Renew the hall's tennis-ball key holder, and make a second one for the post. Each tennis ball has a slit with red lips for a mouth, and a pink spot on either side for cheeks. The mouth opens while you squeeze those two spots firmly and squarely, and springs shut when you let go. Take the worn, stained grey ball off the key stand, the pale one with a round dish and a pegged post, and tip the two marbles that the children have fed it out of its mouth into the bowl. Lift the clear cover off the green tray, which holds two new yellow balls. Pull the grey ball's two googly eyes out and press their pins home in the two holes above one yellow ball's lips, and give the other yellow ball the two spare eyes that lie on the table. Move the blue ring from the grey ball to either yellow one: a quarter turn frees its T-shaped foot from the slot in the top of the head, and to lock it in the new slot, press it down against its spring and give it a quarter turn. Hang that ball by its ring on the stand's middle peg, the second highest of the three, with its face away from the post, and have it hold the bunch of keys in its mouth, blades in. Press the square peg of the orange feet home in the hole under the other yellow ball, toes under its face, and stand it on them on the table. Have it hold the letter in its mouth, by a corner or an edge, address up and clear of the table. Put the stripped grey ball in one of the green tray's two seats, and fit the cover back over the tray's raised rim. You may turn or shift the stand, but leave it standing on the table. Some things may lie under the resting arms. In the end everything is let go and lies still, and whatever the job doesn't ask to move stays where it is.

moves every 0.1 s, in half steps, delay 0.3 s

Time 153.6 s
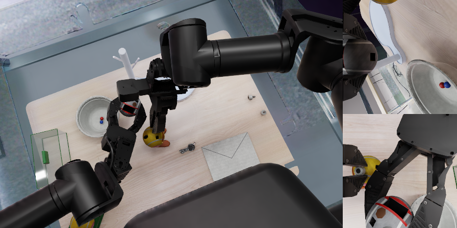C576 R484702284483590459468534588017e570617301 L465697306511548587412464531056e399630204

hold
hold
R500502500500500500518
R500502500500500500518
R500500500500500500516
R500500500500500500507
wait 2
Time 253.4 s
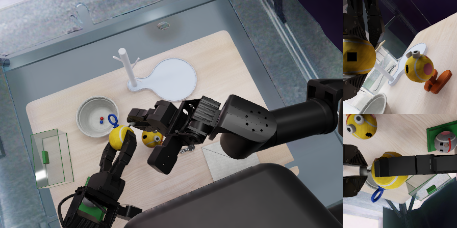C576 R470683287437576516436438545017e597635279 L464682277520537591427567489056e392617176

R491496481
R490496478
R500500500500500500490
hold
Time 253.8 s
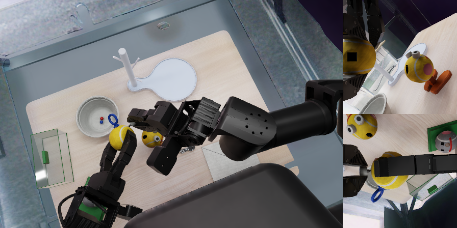C576 R470683287438576517436438546017e596635279 L464682277520537591427567489056e392617176

hold
hold
hold
R499498497
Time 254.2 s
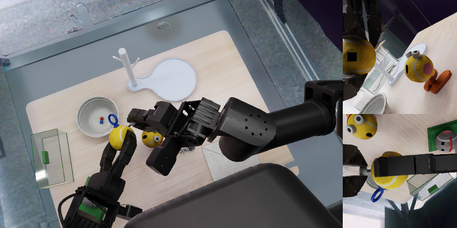C576 R470683287438576518437438546017e596635279 L464682277520537591427567489056e392617176

R502496496
R502496496
R500498496
hold
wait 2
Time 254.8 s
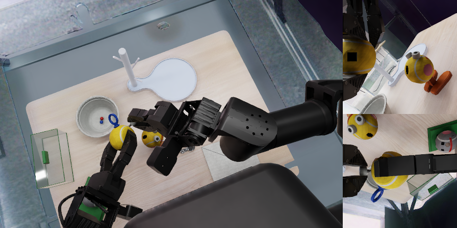C576 R470682287438576518437438546017e596635279 L464682277520537591427567489056e392617176

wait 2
R502500501
R505502504
R505504503
R505504503
R504504502
R504504502
R503504504
R503504504
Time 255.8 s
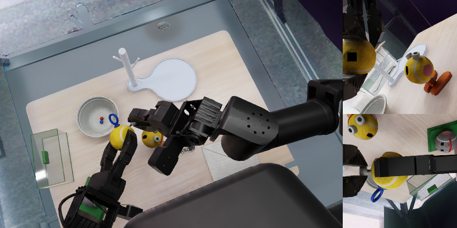C576 R470682287437576517437437545017e597635279 L464682277520537591427567489056e392617176

R504504502
R504504502
R503504504
R503504504
R503504504
R503504504
R503504504
R504504502
R504502502
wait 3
R500502504
R497504505
R497502505
R497500505
R496498503
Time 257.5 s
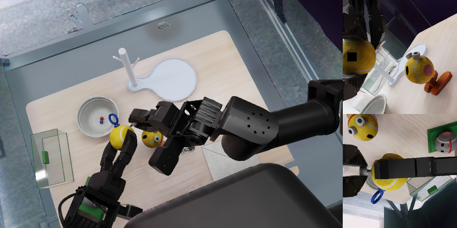C576 R471683287438576517436438546017e597635279 L464681277520537591427567489056e392617176

R498498504
R498498504
R498498504
R498498504
R498498504
R498498504
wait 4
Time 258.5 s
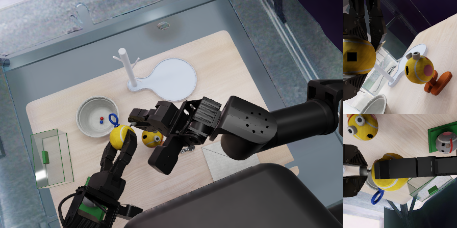C576 R470683287438576517436438546017e597635279 L464681277520537591427567489056e392617176

R501498498
R499498497
R497498492
R496498489
R495500487
R495500487
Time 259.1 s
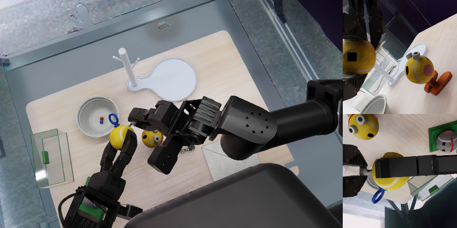C576 R470683287438576518437438546017e597635279 L464681277520537591427567489056e392617176

R494498484
R491498481
R490498478
R500500500500500500490
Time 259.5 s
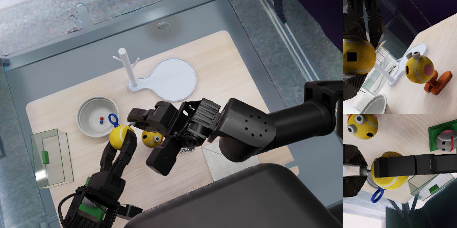C576 R470683287438576519437438546017e596636279 L464682277520537591427567489056e392617176

hold
hold
hold
hold
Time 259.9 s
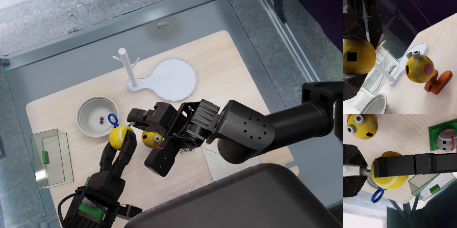C576 R470683287439577519437438546017e595636279 L464682277520537591427567489056e392617176

R504502506496496505490
R506504516490490507490
R509506519488488508490
R511506523487488509490
R511506523483484512490
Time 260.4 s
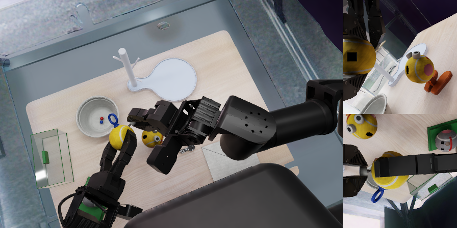C576 R470683287436576515437438546017e597634279 L464682277520537591427567489056e392617176

R511508523481482513490
R509508528481482513490
R508508526481482513490
R508510526483484512490
